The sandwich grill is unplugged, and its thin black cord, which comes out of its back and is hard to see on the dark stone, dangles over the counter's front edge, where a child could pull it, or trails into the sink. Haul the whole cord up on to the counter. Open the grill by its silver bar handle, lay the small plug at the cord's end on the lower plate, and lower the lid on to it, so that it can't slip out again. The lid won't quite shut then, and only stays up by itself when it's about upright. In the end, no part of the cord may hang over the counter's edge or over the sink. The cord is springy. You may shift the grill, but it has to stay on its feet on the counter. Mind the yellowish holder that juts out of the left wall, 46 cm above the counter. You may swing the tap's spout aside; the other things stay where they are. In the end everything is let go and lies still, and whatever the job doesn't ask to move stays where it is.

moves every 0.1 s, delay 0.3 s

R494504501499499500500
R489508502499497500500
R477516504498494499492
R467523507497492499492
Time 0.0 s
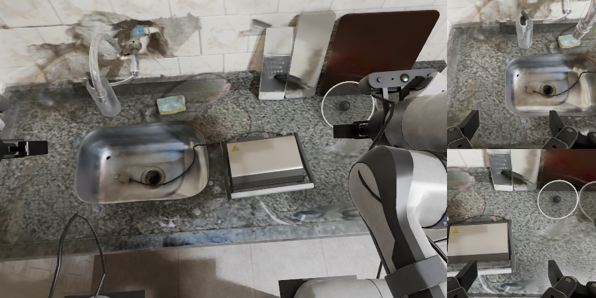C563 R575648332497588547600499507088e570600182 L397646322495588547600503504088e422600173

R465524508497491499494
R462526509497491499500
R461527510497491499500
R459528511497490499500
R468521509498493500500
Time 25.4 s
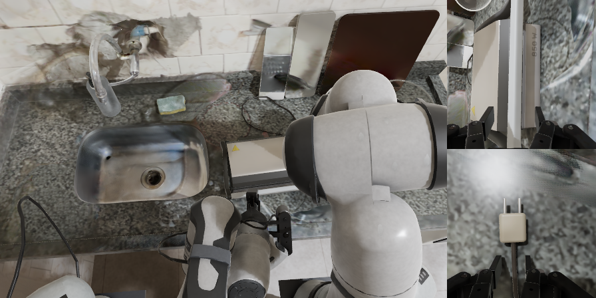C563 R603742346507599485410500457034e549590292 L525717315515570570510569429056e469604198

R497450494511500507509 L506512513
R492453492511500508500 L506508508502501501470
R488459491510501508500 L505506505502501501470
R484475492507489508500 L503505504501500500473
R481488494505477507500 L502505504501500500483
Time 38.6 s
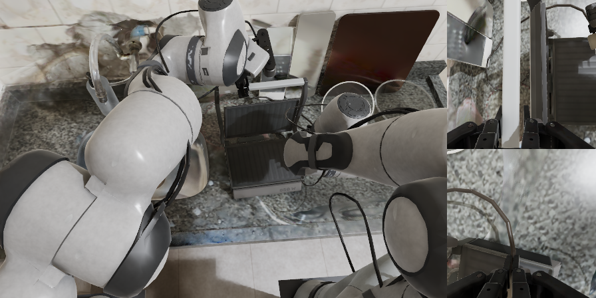C563 R565722351498599513532513406005e568574262 L518686387522597512513509401026e459595270

R480507496501516501496
R484511496501515500496
R485512496501513500496
R486514496501510499496
R488514496500508499496
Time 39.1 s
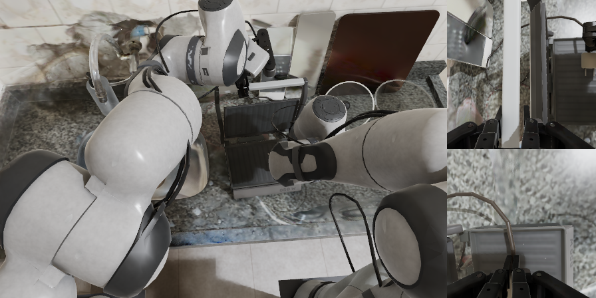C563 R554722352499599516506516401005e566574263 L518686387522597512513509401026e459595270

R490513496500506499496
R491512496500506500496
R491510497500505500496
R491510498500505500496
R491510498500505500496
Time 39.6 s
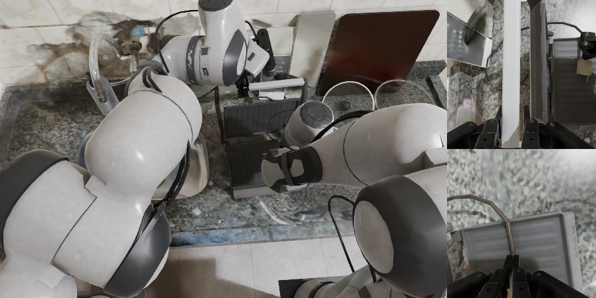C563 R551726352501599517496517402005e562575266 L518686387522597512513509401026e459595270

R492507499500505500496
R493505498500504500496
R494503498500503500496
R495502498
R495501498
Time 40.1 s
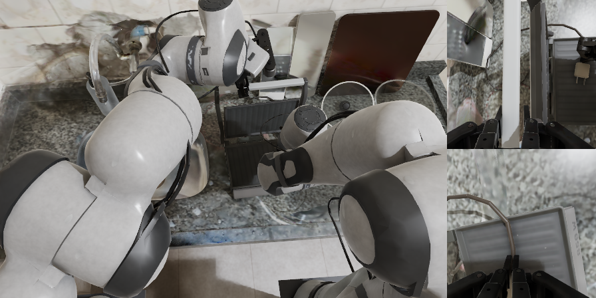C563 R549728352502599517492517402005e559577269 L518686387522597512513509401026e459595270

R496501497
R496501497
R499501498
R501501498
R502500499
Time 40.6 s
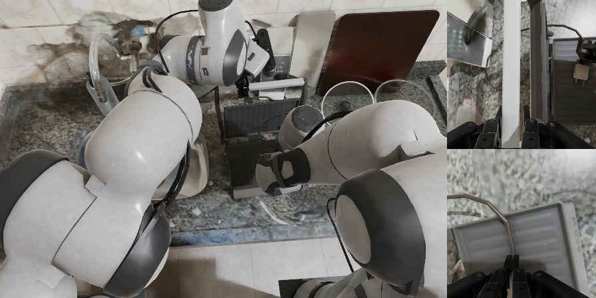C563 R548729352502599517491517402005e558577269 L518686387522597512513509401026e459595270

R502500499
R502500499
hold
hold
hold
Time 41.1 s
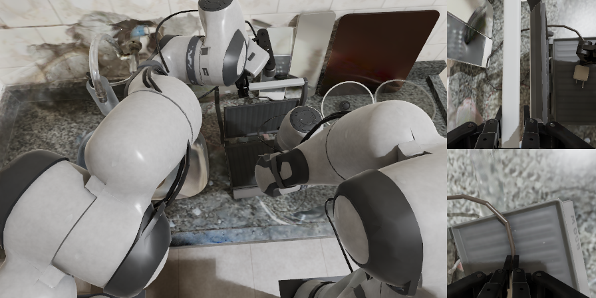C563 R547729351502599517489517402005e558577269 L518686387522597512513509401026e459595270

hold
R500500499500500500516
R500500499500500501516
R500500499500500501515
R500499500500500501506
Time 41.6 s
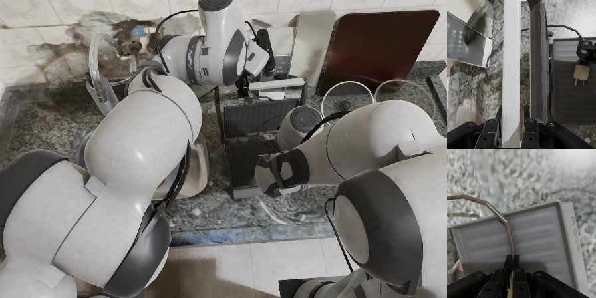C563 R548729351502599517490517402005e558577269 L518686387522597512513509401026e459595270

hold
hold
hold
hold
hold
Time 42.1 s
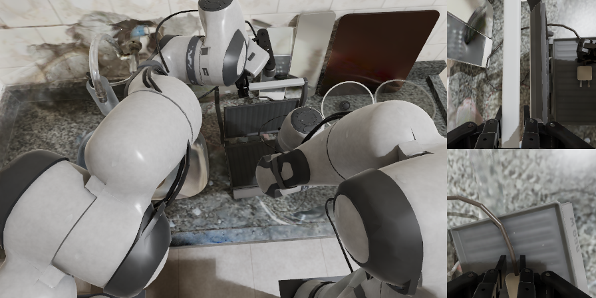C563 R548729351502599517489517402021e558577269 L518686387522597512513509401026e459595270

hold
hold
R500493499
R499487498
R503474496499499500513
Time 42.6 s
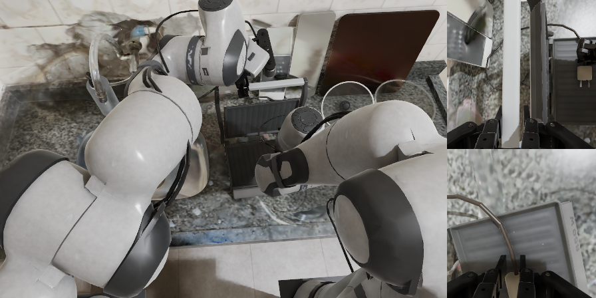C563 R548729351502599517490517402021e558577269 L518686387522597512513509401026e459595270

R508464491498500501513
R521457489496499503526
R532453487495497505517
R542460487494495506526
R547468488494493507519
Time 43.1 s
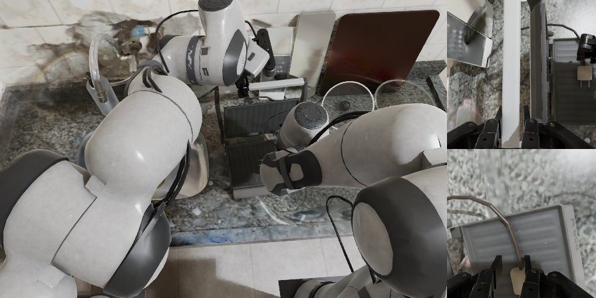C563 R549724352501599517492517402033e563575265 L518686387522597512513509401026e459595270

R546476490493493507510
R544480493493492507500
R543482497493492507500
R543483500494492506500
R544484502494492506500
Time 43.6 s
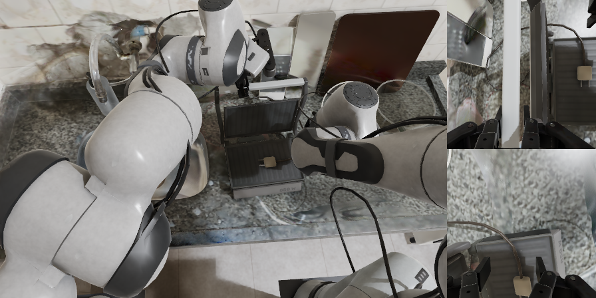C563 R565711350493599511497511401061e578573251 L518686387522597512513509401026e459595270

R545484503495492507500
R544485504495493507500
R533489504496495504500
R529492504496495503500
R524495504496495502500
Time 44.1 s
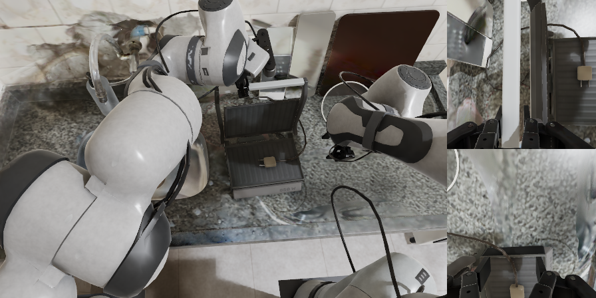C563 R580705350482598505507507400061e583574248 L518686387522597512513509401026e459595270

R523497504495496501500
R523498504495497501500
R521499504495497500500
R518499504495498500500
R516500503495498499500
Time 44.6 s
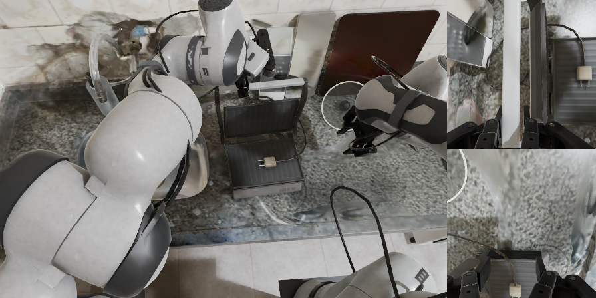C563 R590700352475597504513507401061e584574249 L519686387522597512513509401026e459595270

R515500503496498499500
R515499502496498499500
R515499502496499499500
R513499501496499499500
R510500501496500498500
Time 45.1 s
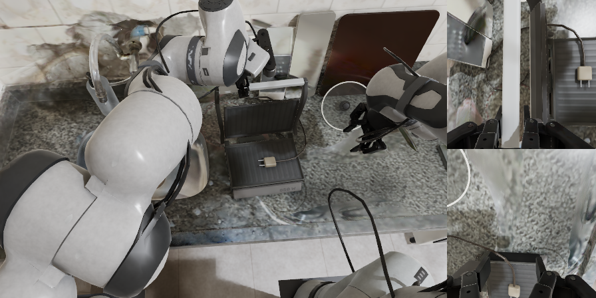C563 R594699353473596502516506401061e583574252 L519686387522597512513509401026e459595270

R507501500496500498500
R506502500496500498500
R505502500496500498500
R506501500496501498500
R505501500496501498500
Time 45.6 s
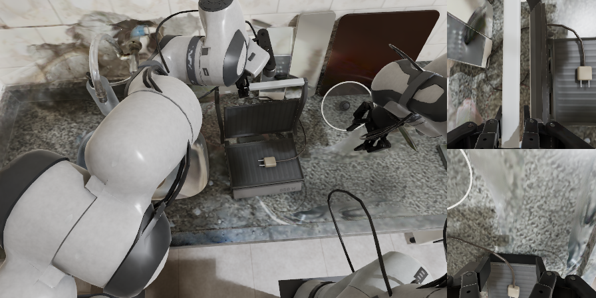C563 R596699353472596502517507402061e581574254 L519686387522597512513509401026e459595270

R504501500497501499500
R502501500
hold
hold
hold
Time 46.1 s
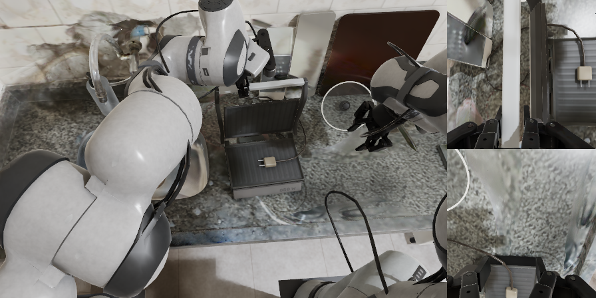C563 R597699353474596498517503402061e580574256 L519686387522597512513509401026e459595270

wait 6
L500498492502499500500
L501496485504499500500
L502494470507500500500
L501492455509500501500
L499492446508501501500
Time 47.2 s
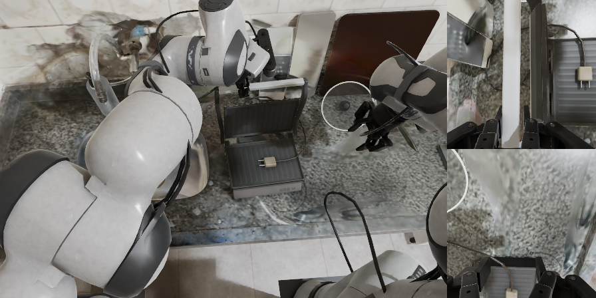C563 R598699354474597498517502401061e579574258 L519686387523597513513510401026e459595269

L498494438508501501500
L496498435508501500500
L493502437508501500500
L493508436508501500500
L493512435508502500500
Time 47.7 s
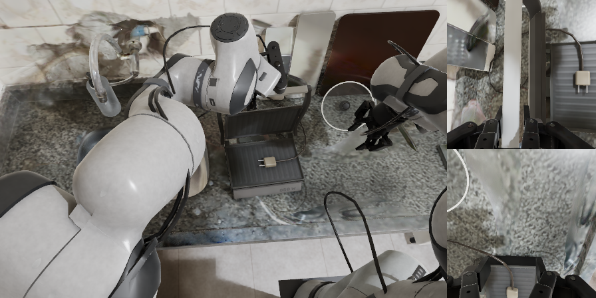C563 R597699354473596498516503401061e579574257 L523683378520594526514524404026e457589259

L493515438507502500500
L493520440507502500500
L493524442507502500500
L494526446507502499500
L495530448507502499500
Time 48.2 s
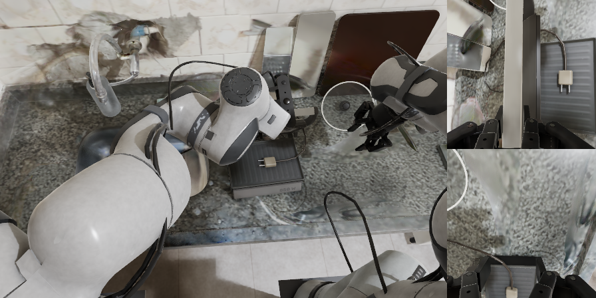C563 R597699353473596498517502401061e579574257 L525684360518590539513537408026e451581246

L495534451508501500500
L495534457509501501500
L494537463511500502500
L494538468513500503500
L493535475513500503500
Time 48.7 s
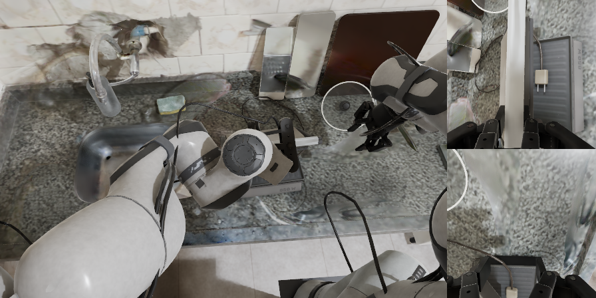C563 R597699353473596498516502401061e579574257 L527692342519586547512546412026e449580236

L493534480513500503500
L493533483512500503500
L493526489509499502500
L493524492508499502500
L493521494508499501500
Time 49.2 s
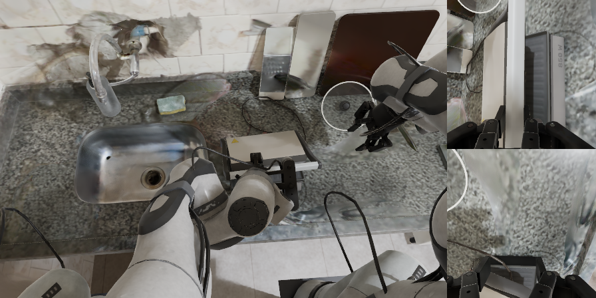C563 R597699353473596498516502401061e579574257 L528704330518581556511555417026e460586223

L493518495506500501500
L492517496506500501500
L492515497505500501500
L492514497505500501500
L492513498505500500500
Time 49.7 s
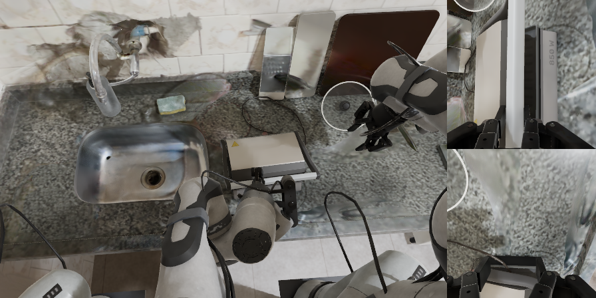C563 R597699353473596498516503401061e579574257 L529712326516576562510562422026e468595214

L492511498504499500500
L492511498504499500500
L492510498504499501500
L492509499504500501500
L492507500503500501500
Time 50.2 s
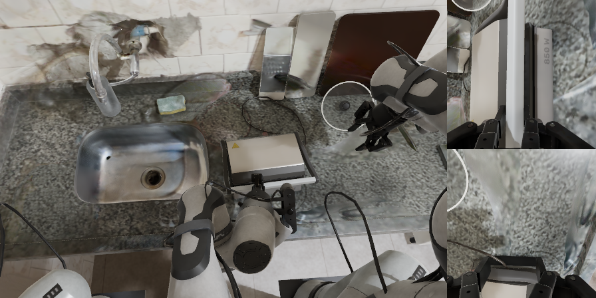C563 R597699353473596498517503401061e579574257 L529716325516574565510565424026e472600211

L492504500
L492503500
L493503500
L493502500
L493502500
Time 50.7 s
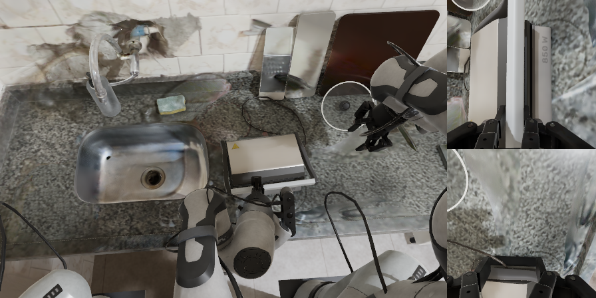C563 R597699353473596498517502401061e579574257 L529718325516573567509566426026e474603208

L493502500
L494502500
L497501499
L499500498
L501499498
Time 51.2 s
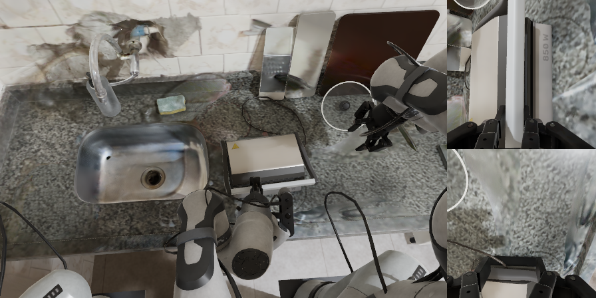C563 R597699353473596498517502401061e579574257 L527718325515572568510567427026e474604207

L502499498
L502499498
L502499498
L501499499
hold
hold
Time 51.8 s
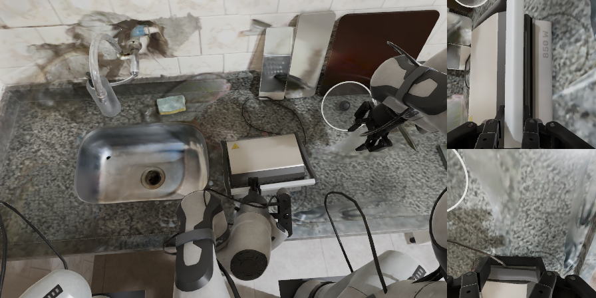C563 R597699353473596498517502401061e579574257 L526719325515572568509567427026e475605207

hold
L501499499500500500524
L501500499499500500524
L501500499499500500522
L500500499499500500513
hold
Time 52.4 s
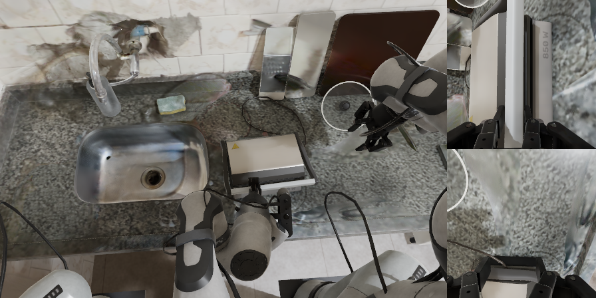C563 R597699353473596498517502401061e579574257 L527719325515572568509568427033e474605207

hold
hold
hold
hold
hold
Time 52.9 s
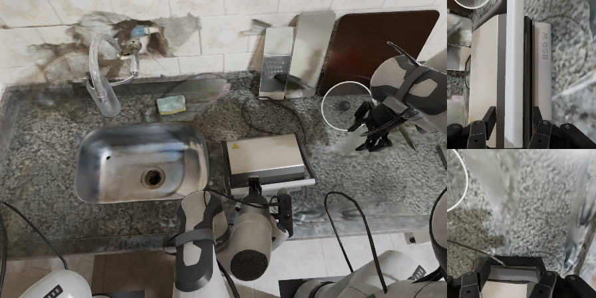C563 R597699353473596498517502401061e579574257 L527718324516572568510567427051e474604207

hold
L499501501
L498496496
L497491491
L490478482499499500500
L484468473497499499500
L469462473492496497500
L456461476487494494500
L450468484484492493500
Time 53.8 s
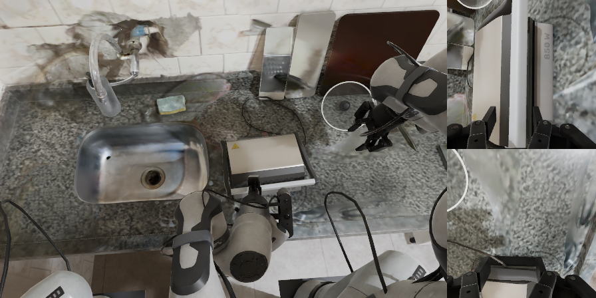C563 R597699353473596498517502401061e579574257 L526715323515572568511567427051e470601205

L449478490481492492500
L453486492481493492500
L468493492485495493500
L476493492487496494500
L482490494490496495500
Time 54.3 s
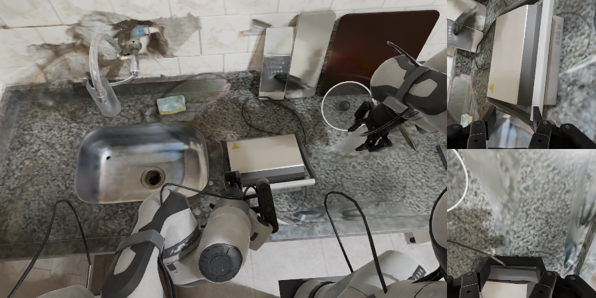C563 R597699353473596498517502401061e579574257 L511699319514577562522558422051e450586204

L484485497492497495500
L487483499494497495500
L490483500496497495500
L493484500498498496500
L496484500499498496500
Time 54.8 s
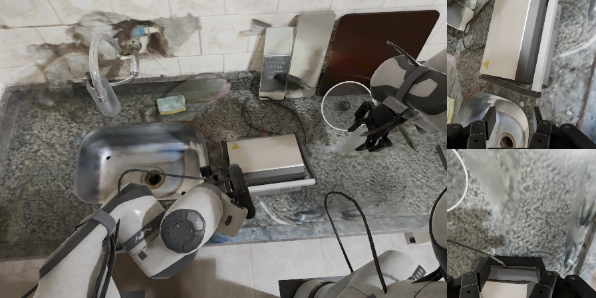C563 R597699353473596498517502401061e579574257 L499698318516586549531543415051e434577212

L497484500499498497500
L497483501500498497500
L496482502500498497500
L497481502501498497500
L499482502501499497500
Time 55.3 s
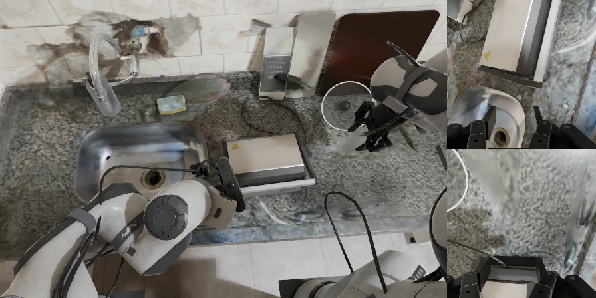C563 R597699353473596498517502401061e579574257 L495696318517588544535537414051e427575213

L501482501502499498500
L502483501503500498500
L503483501503500498500
L503483501504500498500
L503483501504499498500
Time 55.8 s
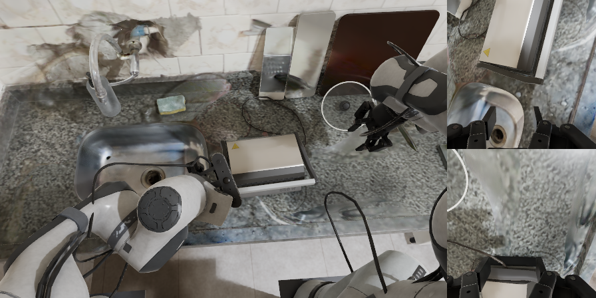C563 R597699353473596498517502401061e579574257 L493696318518589542536533413051e425575214

L502485501503499498500
L501489501
L499494500
hold
L499502500
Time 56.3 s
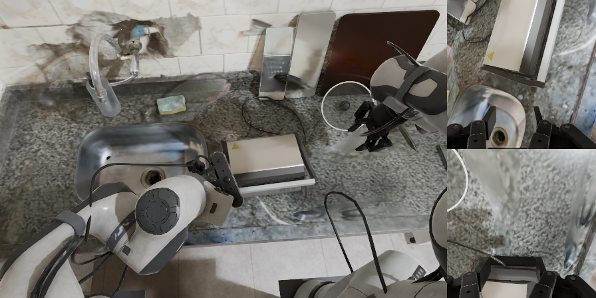C563 R597699353473596498517502401061e579574257 L494692318519588544537535414051e424576212

L500503500
L501503500
L502502501
L502502501
L502502501
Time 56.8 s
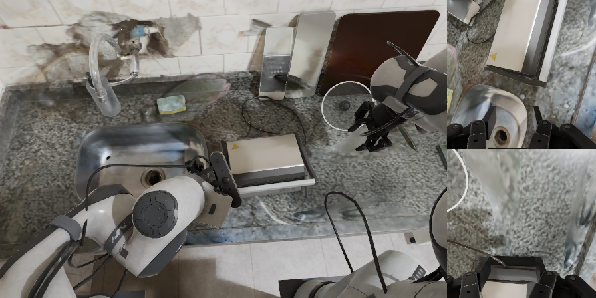C563 R597699353473596498517502401061e579574257 L493691318519587545537536414051e423576209

L502502501
L502501501
L502500501
L502499501
L503499501
L503498501
L503499501
L502499501
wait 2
